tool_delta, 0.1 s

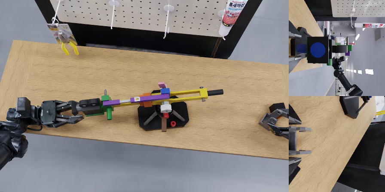R 460 986 293, -68 49 54, 62 0 78, 59. L -219 934 304, 100 -5 7, 7 1 -100, 32. Camera 1164, 0 93 36, 100 0 0

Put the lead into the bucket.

R500501502500499500459 L500500500500500500501
